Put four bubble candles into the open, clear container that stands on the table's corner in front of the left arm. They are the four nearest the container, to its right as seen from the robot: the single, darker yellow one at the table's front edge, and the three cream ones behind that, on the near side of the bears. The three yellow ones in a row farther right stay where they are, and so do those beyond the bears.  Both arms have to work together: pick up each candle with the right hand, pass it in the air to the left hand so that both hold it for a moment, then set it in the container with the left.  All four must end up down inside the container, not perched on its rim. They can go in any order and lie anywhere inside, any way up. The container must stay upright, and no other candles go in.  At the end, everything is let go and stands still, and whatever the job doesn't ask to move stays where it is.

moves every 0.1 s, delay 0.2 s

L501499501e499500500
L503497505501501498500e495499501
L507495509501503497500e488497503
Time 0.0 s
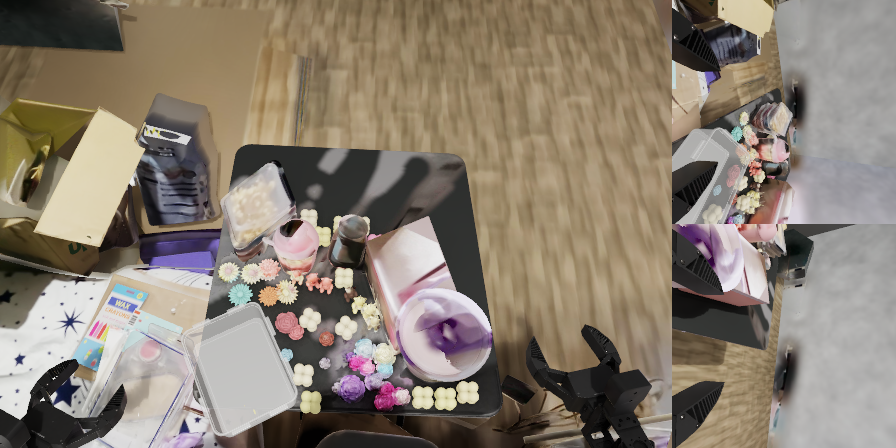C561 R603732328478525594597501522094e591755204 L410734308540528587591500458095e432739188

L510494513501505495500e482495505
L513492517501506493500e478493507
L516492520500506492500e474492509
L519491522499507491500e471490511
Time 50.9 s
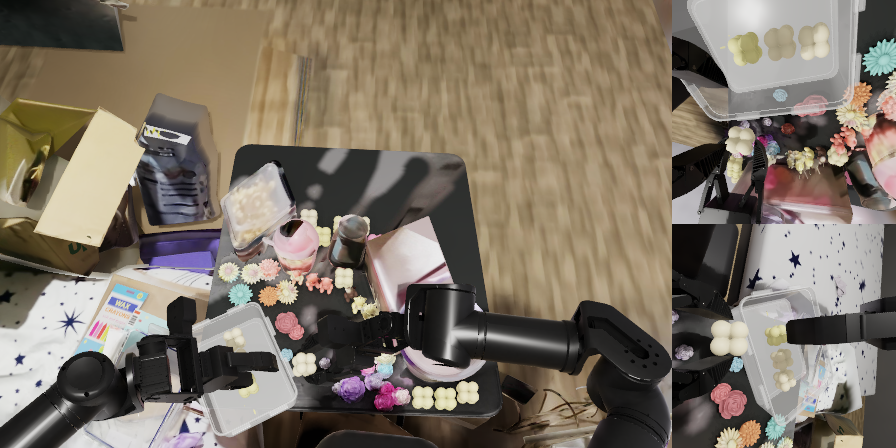C561 R492764315430570488485502599045e612700296 L475756310564575516572434522065e384694239

R494492498499498506490 L503489502503501492500
R494493498499498506490 L503490502504501492500
R493491498499497507490 L506487501505502490500
R495493499499498506490 L503491501503501493500
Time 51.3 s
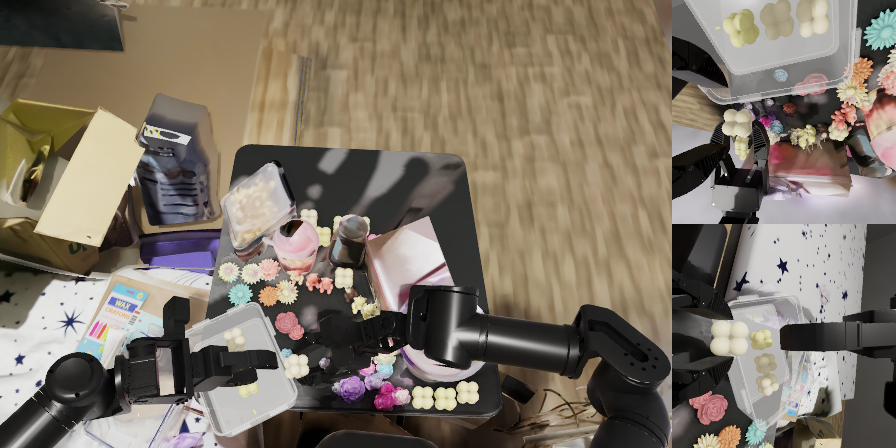C561 R488761313424563484480501598045e613703295 L478751310574565518563424516065e384695236

R499498501e502507497 L500496501501500497500
hold
hold
hold
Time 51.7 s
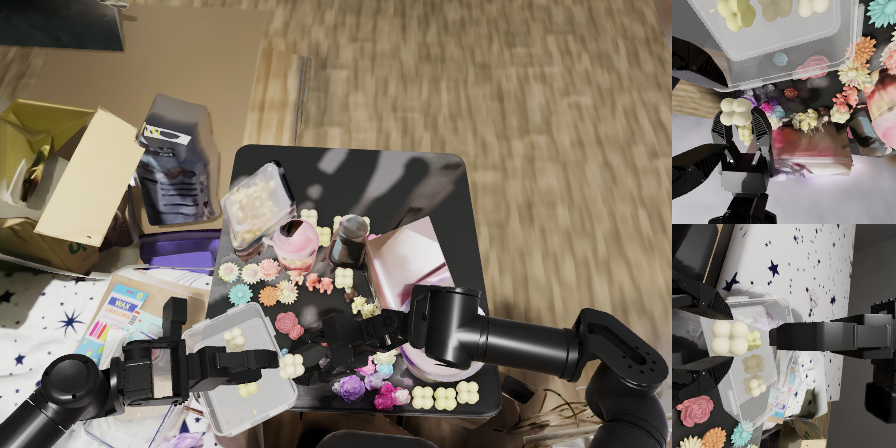C561 R486759313420558482478500598045e613705294 L479748310580558518556418512065e384696235

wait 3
R489489495
R477479491500499500490
R476478491
R485486496
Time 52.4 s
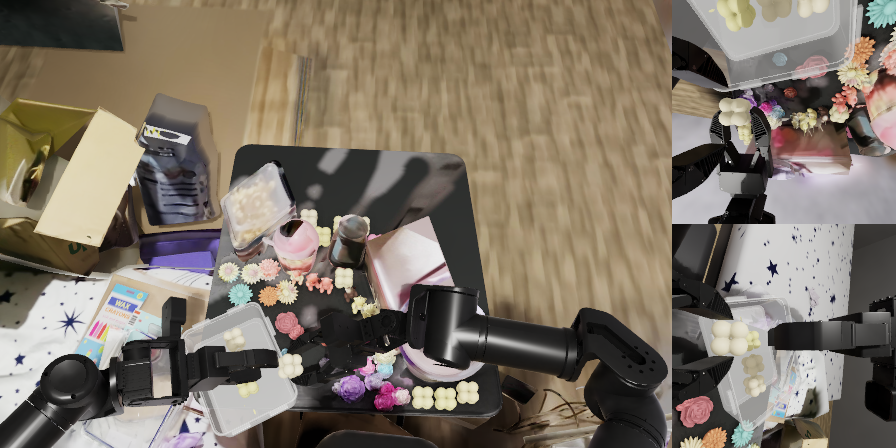C561 R484757312421558482479501598045e612705295 L479748311580558519556418513065e384696235

R491493498
R491493498
R494496499
R497498501
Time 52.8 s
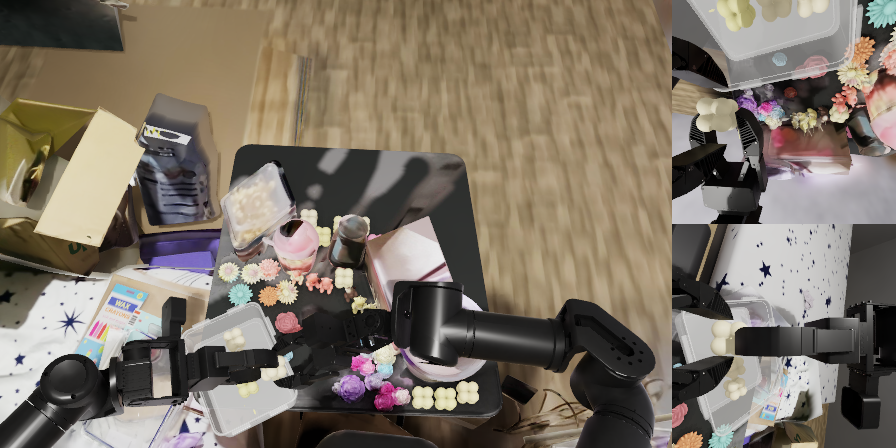C561 R478751310421558481477500597045e608703298 L479748311580557519556418513065e384696235

hold
hold
hold
L501501499500500500463
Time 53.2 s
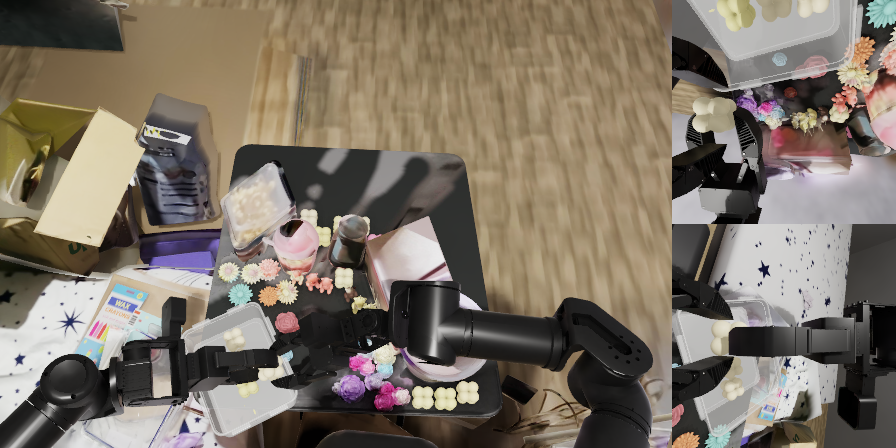C561 R477751310421558481477500597045e607703298 L479748311580557519556418513065e384696235

L501501498500500500463
L501501498500500500472
L503500498500501500486
L503500498500501500486
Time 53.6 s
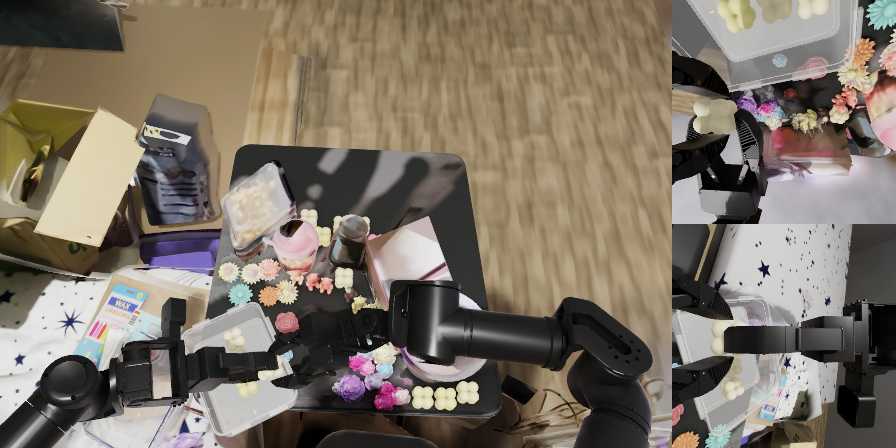C561 R477751310421558481477500597045e607703298 L478748310579558519556418513044e384696235

L503500498500501500485
L503500498
L503500498
L503500498
L503500497
L503500497
L503499497
L502499497
L502499497
L503499497
L503499497
L502499497
L502499497
L502499497
R499499499500500501519 L502499498
R499499499500500501519 L502500498
R503498500500500500516 L499505496498499503490
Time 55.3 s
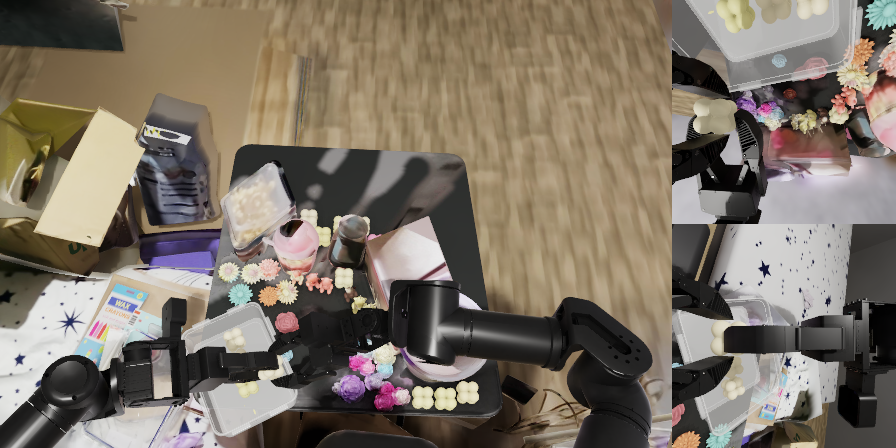C561 R477751310421558482478500597045e607703298 L479748311579558519557418512044e384696235

R507496501500500500506 L494511496497497508490
R509495503 L493512496497497509490
R506497502 L496506498498499505490
R506497501 L495507498497498507490
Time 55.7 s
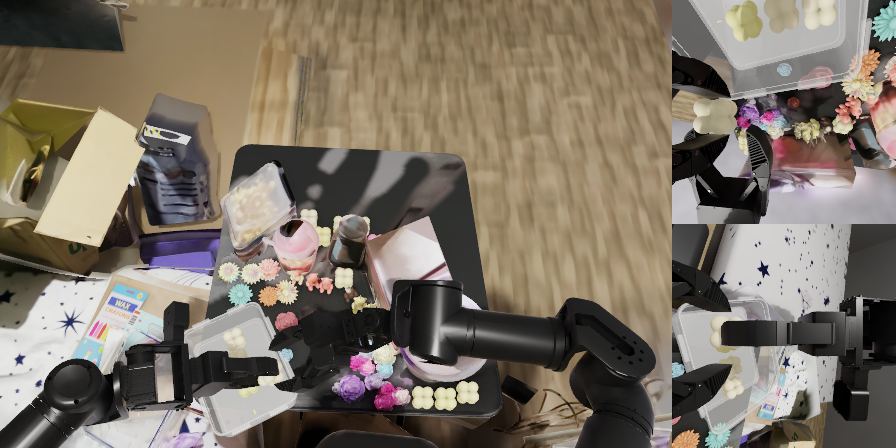C561 R478750310420557482478500597062e608702298 L478751308575564518562423516044e384696234

R508496501 L493511497495496513490
R506497502 L497506498497498509490
R506496502 L497505498498498509490
R508495502 L493510497495496514490
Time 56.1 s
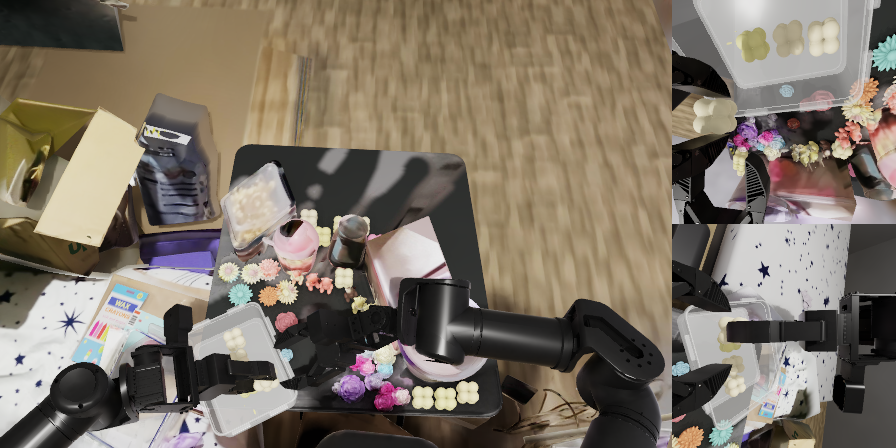C561 R480748311420557482478500597062e610701297 L476755307565574516571433522044e384696234

R509495503 L495510494494497515490
R509495502 L494511495495497515490
R509494502 L494511495495496515490
R509494502 L494510495494496515490
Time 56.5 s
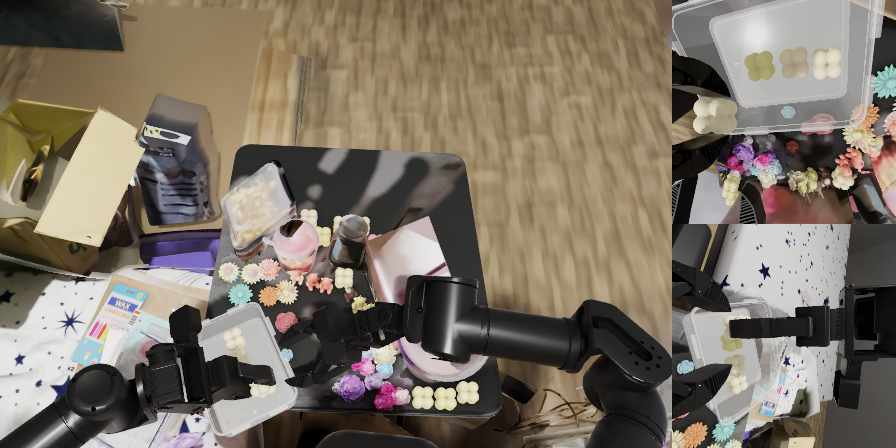C561 R483746312420557482478500597062e612700296 L473759305548587513582450529044e384694239

R509495502 L495510494494497515490
R509495502 L494511494494497515490
R509494503 L494512494494497515490
R509494503 L494512494494497515490
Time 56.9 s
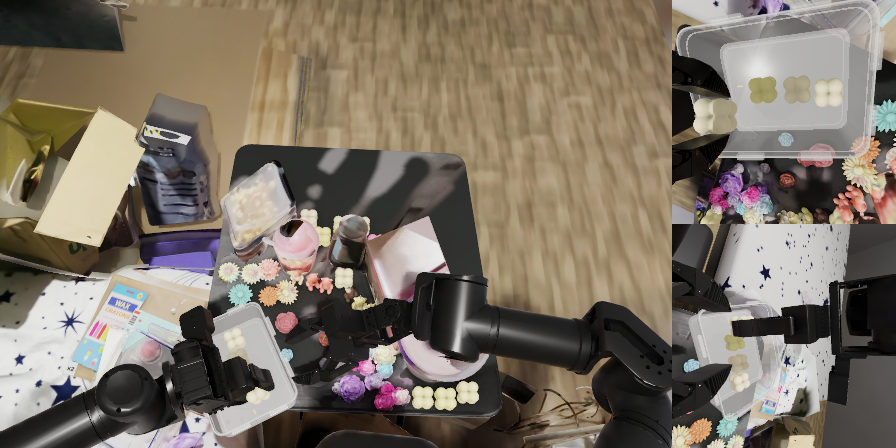C561 R486744312420557482478500597062e614699295 L470764302526596508589473537044e385692249

R507496502 L495513495496498511490
R504498500 L496513496498498507490
R503499500 L496512496497498506490
R503499501 L496511496497499505490
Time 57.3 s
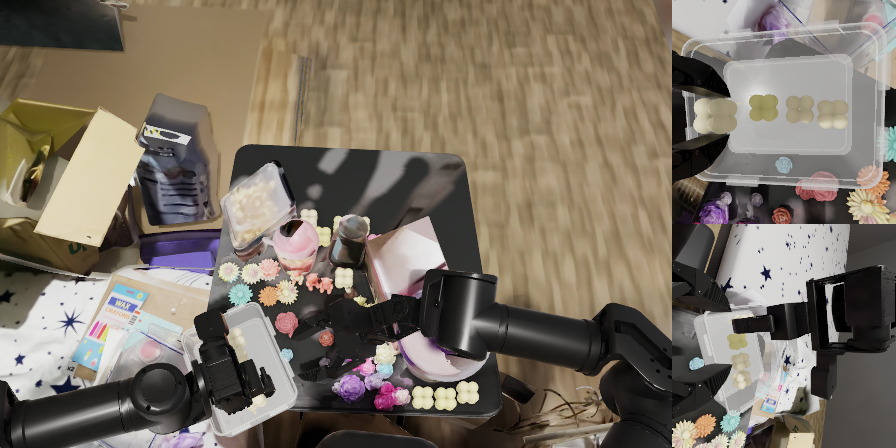C561 R489742313420557482478500597062e616697294 L468769300508600503590492542044e387690261

R503499501 L496509499499499504490
R503500501 L496509500
R502500500 L497508499
L498508500
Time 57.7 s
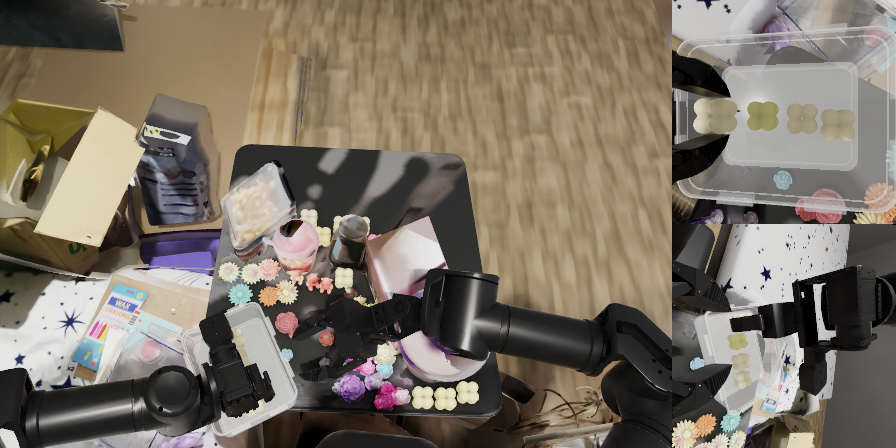C561 R489742313420557482478500597062e617697293 L467773299502600500590498543044e389690266

L498505501
L498505501
L498506502
L498506502
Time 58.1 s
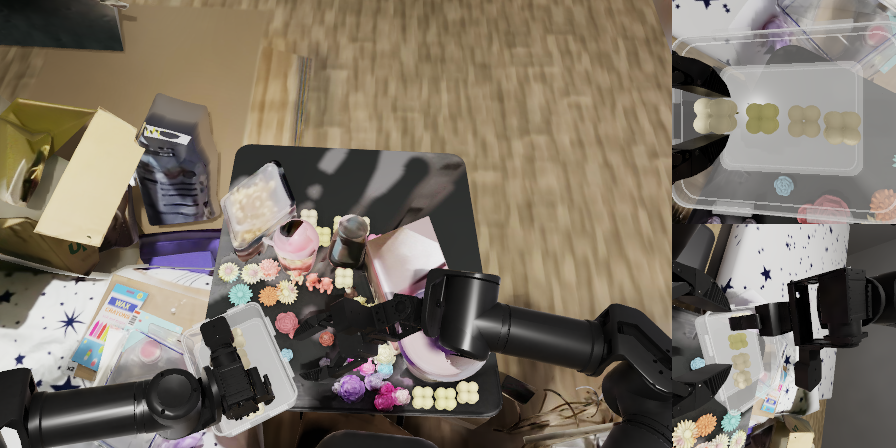C561 R489742313420557482478500597062e617697293 L466776298501600500590499543044e389691266

L498505502
L498505502
L498505502e502496504
L498505502e502496505
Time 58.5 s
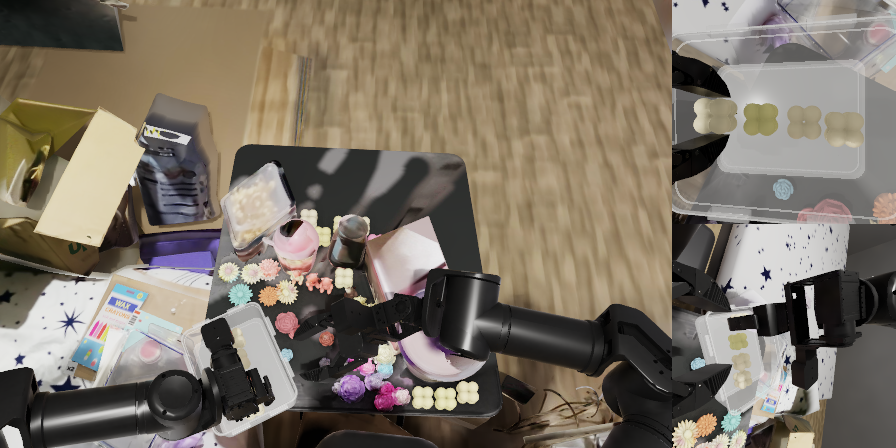C561 R490742313420557482478500597062e617697293 L466778298501600500590499543044e389691266

L498504503
L498504503
L498504503
L498505502
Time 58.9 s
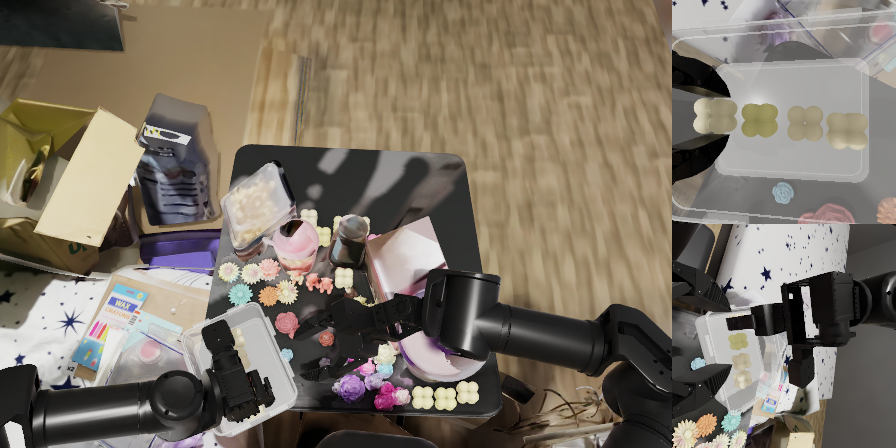C561 R490742313420557482478500597062e617697293 L466779298501600500590499543044e390690267

L499505502
L499505502
L498505502
L498503502
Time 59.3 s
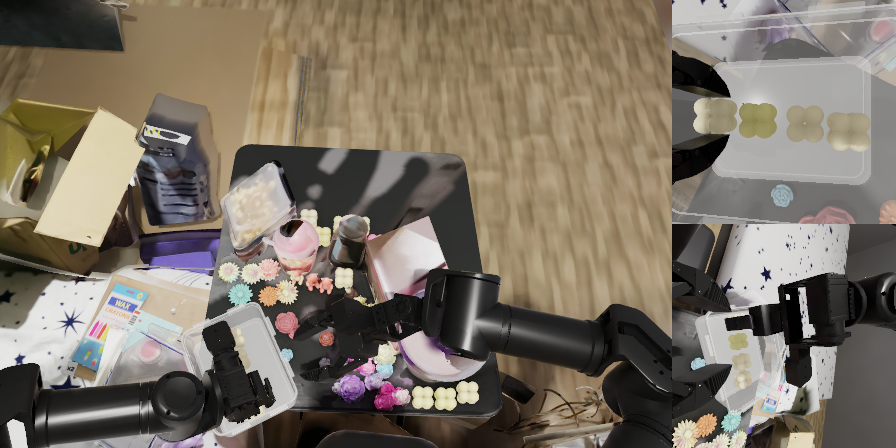C561 R490742313420557482478500597062e617697293 L466781298502600500590499543044e390691268

L498501502
L498501503
L498501503
L499501502
L499500501
